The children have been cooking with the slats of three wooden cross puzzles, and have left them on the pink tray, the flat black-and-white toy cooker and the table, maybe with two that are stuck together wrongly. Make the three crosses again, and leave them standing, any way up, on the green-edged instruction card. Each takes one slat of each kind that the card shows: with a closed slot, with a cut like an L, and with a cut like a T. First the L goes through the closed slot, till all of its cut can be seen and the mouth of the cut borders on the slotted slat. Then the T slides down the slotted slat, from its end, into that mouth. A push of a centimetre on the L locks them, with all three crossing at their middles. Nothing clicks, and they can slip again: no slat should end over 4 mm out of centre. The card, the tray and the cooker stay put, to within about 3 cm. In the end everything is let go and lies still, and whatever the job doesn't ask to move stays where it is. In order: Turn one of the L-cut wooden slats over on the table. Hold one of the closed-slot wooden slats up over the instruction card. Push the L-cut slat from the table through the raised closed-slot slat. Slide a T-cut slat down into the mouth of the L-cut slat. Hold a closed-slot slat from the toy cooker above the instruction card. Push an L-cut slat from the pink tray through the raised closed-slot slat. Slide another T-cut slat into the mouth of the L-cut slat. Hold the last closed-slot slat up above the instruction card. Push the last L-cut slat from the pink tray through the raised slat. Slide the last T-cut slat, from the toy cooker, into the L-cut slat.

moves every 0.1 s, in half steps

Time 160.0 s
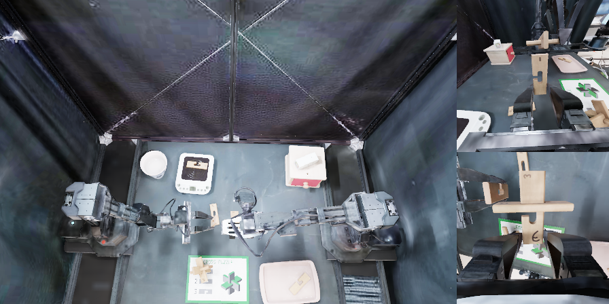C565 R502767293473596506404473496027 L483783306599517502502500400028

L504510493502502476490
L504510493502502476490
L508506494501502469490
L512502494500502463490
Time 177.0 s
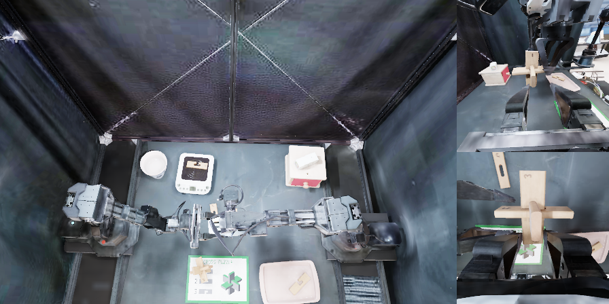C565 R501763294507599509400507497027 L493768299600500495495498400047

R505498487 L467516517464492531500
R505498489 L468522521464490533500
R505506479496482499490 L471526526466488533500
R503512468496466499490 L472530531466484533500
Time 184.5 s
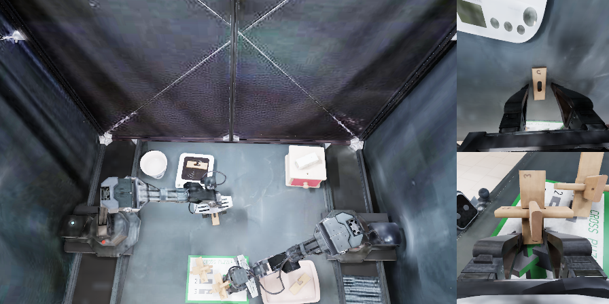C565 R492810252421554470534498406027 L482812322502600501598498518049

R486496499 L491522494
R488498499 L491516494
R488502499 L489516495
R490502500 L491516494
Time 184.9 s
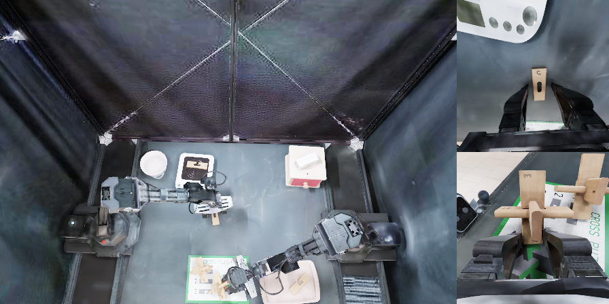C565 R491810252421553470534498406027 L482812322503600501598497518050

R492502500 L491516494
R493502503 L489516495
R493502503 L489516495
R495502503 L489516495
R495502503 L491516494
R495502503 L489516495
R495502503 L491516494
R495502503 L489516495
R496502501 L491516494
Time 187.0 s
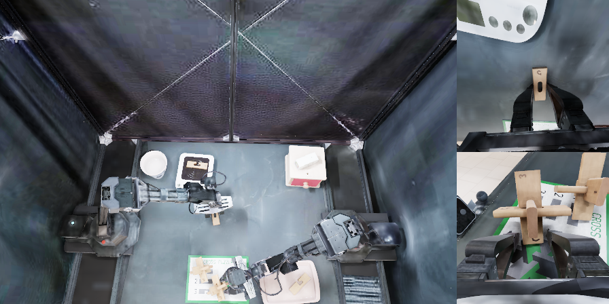C565 R490810252421553470533498406037 L482812322502600500598497518028

L487510495499502504473
L489510495
L489510495
L489510495
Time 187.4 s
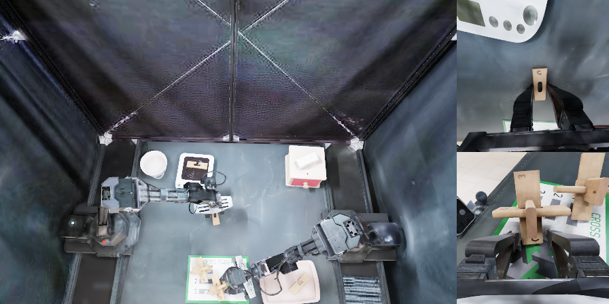C565 R490810252420553471533498406038 L482812322502600501598497518028

L489510495
L489510495
L489510495
L489510495
L489510495
L489510495
L489510495
R528478511 L487478495
R557458521 L487446495
R559432522500500500506 L493436496502508492490
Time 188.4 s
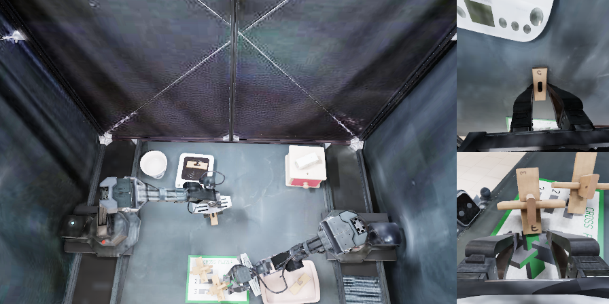C565 R496807254421554471533498406039 L480809321500600500598500518028

R547420517500500502506 L503438497505512481490
R541418516 L501450494505516477490
R529448509 L496470493504512484490
R540462505505498489500 L496476491506516483490
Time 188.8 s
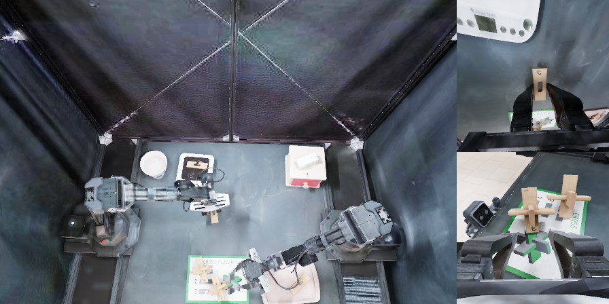C565 R502796257421554471533498406043 L481802322512599502599488512028

R559470503509494478500 L494476490507520479490
R564468500510494476500 L494478488507522479490
R570480500509492478500 L495478486509522479490
R581494498509492478500 L495480486509522479490
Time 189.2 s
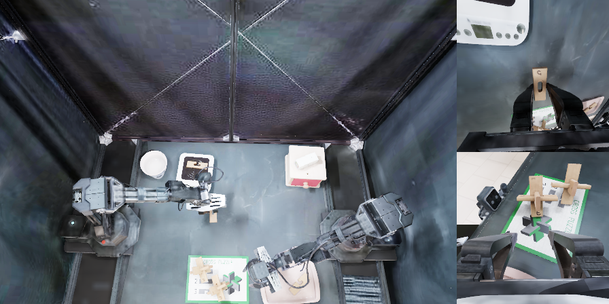C565 R514791258430566472537499407043 L481798322524597505597476502028

R586500500509492478500 L495478485509522478490
R562502498506494483500 L495486485508518485490
R562506498508494483500 L495486485508518485490
R572510500508492481500 L493486484508520483490
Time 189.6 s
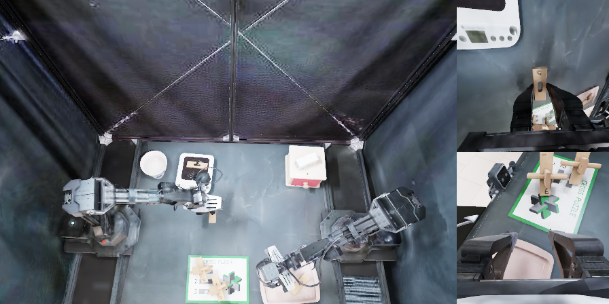C565 R526791258439574472540499408043 L481795321534594507594466492028

R584512501511488480500 L496482483511522480490
R562512500508492485500 L495488485508516485490
R562514500508492485500 L494490482509518486490
R570518500510490482500 L494488482510520484490
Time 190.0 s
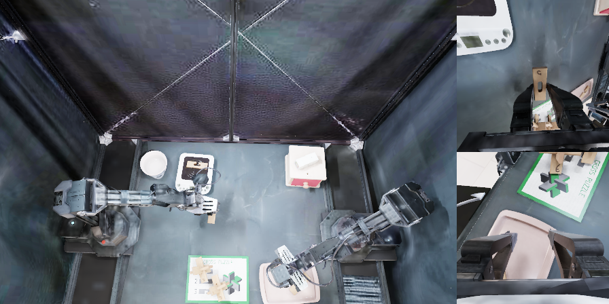C565 R538793259447581473545499411043 L481793319544589508589458483028

R582520501513486478500 L496484481512524482490
R562518500510490484500 L496490483509518486490
R562520500510490482500 L494490480509518486490
R569524502514488476500 L494488480512522482490
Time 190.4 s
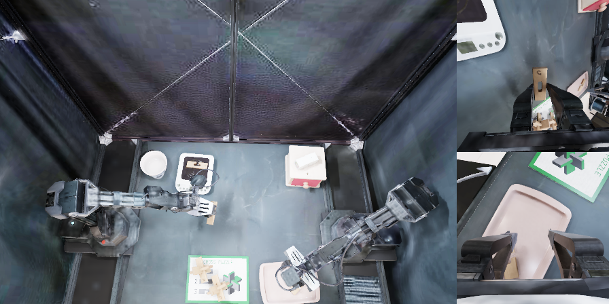C565 R550795259458587475551500414043 L481790318553584508583451473028

R575526503514486475500 L497486479515524481490
R577530504519484472500 L495486476518526477490
R579534504522482468500 L494484472520530474490
R571536504527482463500 L493482470523532472490
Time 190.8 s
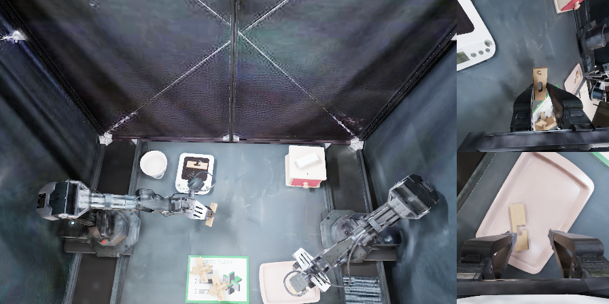C565 R563799260475595481559500420043 L480787315566575509570443457028

R559534503529484464500 L493482468523532472490
R539530501531490464500 L493482468525532473490
R525526498531492464500 L493484468525530471490
R511516496520496476500 L493486468527530471490
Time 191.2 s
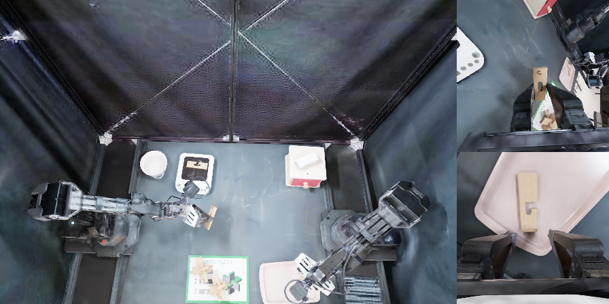C565 R571804261496600497565500424043 L480783312579561507552441438028

R501506496509498488500 L494486466527528471490
R497500495 L494488466527528473490
R497500495 L496490466529526474490
R497500495 L496490466531526474490
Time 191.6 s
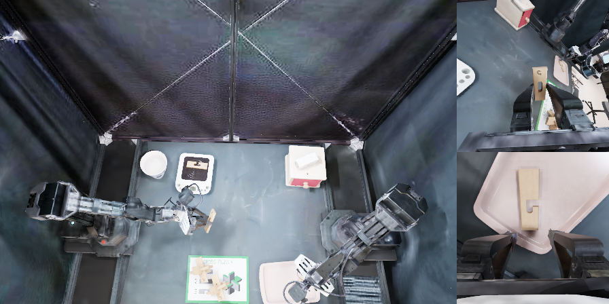C565 R571805261499600499565500424043 L480779307589546504532445422028

R497502495 L496492466531526474490
R495500495 L495496468531524474490
R495500495 L495500468533524475490
R497500495 L496500466535522475490
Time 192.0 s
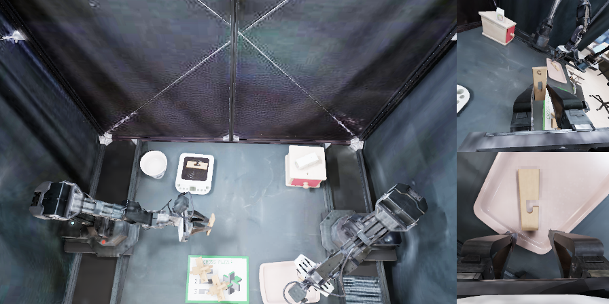C565 R571805261499600499565500424043 L480776303595530499513458410028

R497500495 L497500469534520477490
R497500495 L499502471534518477490
R497500495 L500502475532516477490
R497500495 L496506481522510485490
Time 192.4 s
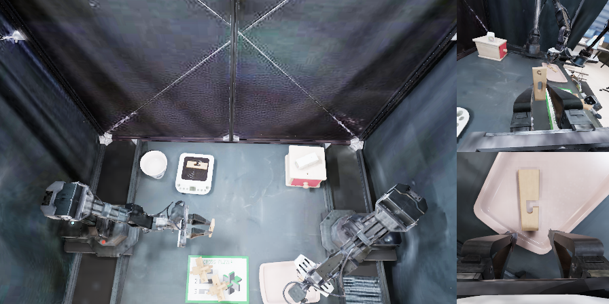C565 R571805261500600499565500424043 L482774300599516495500475403028

R497500495 L496508481522508485490
L500508482527508482490
L497508485524508485490
L501506488524506485490
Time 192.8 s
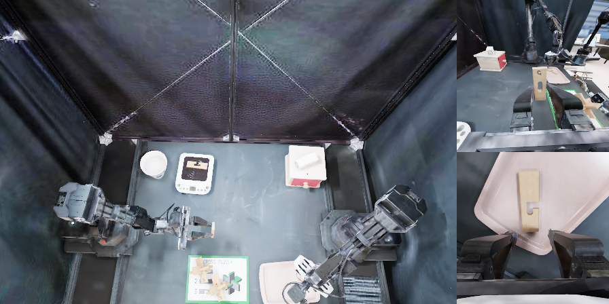C565 R571805260500600500565500424043 L483774298600506494494488401028

L502506490527506482490
L502506490522504485490
L500504492512504491490
L497504493505502497490
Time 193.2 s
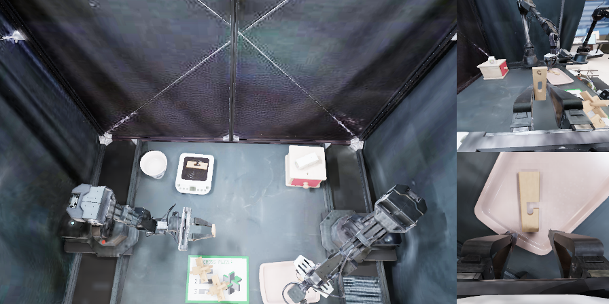C565 R571805260500600500565500424043 L484774297600499492492499400028

L497504493
L497504493
L497504493
L497506493
L497504493
L497504493
L496504493
L496504493
L496504493
L496504493
L496504493
L496504493
L496504493
L496504493
L496504493
L496504493
L496504493
L496504493
L496504493
L496504493
L496504493
L496504493
L496504493
R503514503502504500500 L496504493
